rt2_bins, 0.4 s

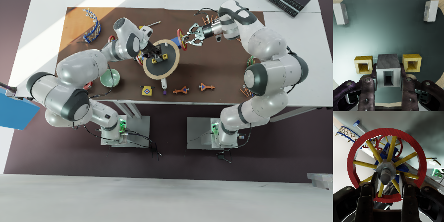R 489 -90 220, -8 88 -46, -80 -33 -50, 36. L 384 84 178, 5 -48 -88, 8 -87 48, 33. Camera -219 11 1142, 25 1 -97, 3 -100 0

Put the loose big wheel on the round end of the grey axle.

0 126 128 128 128 127 128 135 128 128 128 128 128 128 255
